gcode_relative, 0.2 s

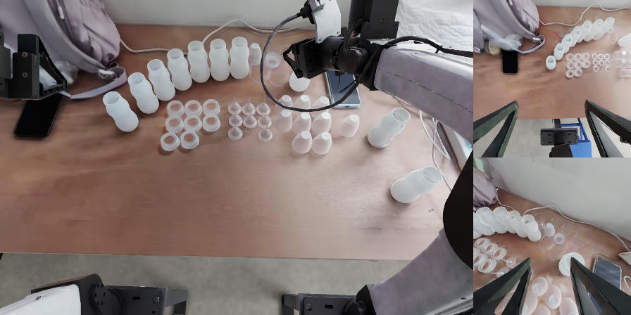R 508 -126 151, 69 44 -57, 53 -85 -2, 58. L 273 277 304, 46 -1 -89, 1 -100 2, 98. Camera 50 -10 564, 43 2 -90, 4 -100 -1

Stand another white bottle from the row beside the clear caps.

T1 G91 G1 X12.1 Y22.2 Z-1.5 A0.0 B-1.2 C4.9 S58.7
